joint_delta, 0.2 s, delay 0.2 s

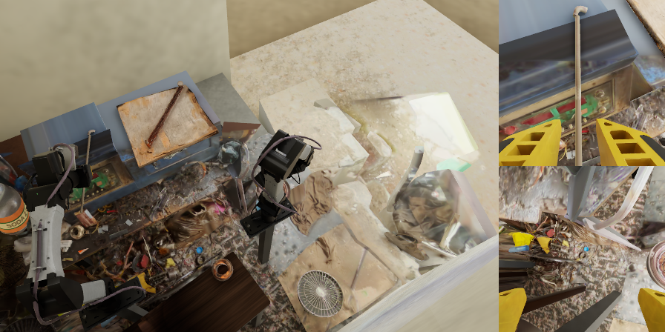R joints -66 87 33 -58 -39 -82, 146 -377 64, 46 53 -71, 27 -85 -46, 94. L joints -16 74 78 -48 4 4, 343 201 318, 68 -26 -69, -37 -93 -1, 29. Camera -398 6 1256, 44 -26 -86, -50 -86 0

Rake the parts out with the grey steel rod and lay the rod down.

L449546522467395520499
